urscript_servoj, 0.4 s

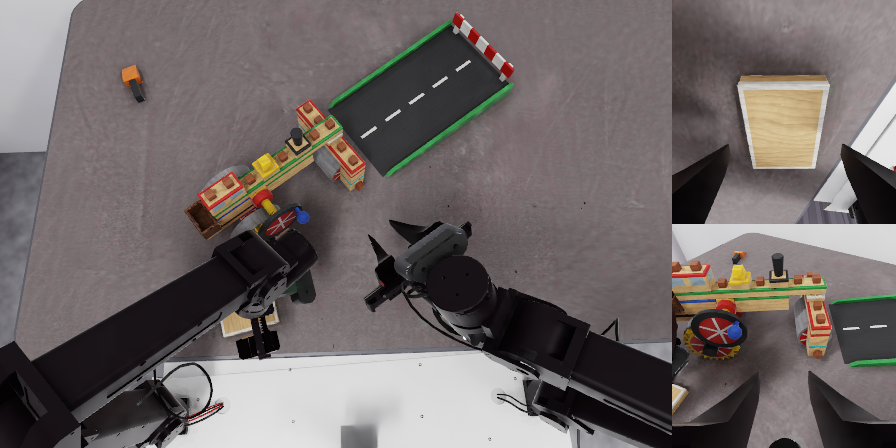R joints 57 63 38 -6 20 13, 239 -45 179, 72 50 -49, 55 -83 -3, 37. L joints -46 90 55 -67 -9 30, 159 177 44, -6 25 -97, -98 -22 0, 85. Camera 76 32 765, 30 -1 -95, -5 -100 0
servoj([0.9992, 1.0974, 0.6711, -0.1016, 0.3430, 0.2197]) # right
rq_move(153) # right
servoj([-0.8092, 1.5682, 0.9513, -1.1726, -0.1558, 0.5226]) # left
rq_move(19) # left

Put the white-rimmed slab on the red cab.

rq_move(156) # right
servoj([-0.7966, 1.5971, 0.9008, -1.0867, -0.1568, 0.5281]) # left
rq_move(16) # left
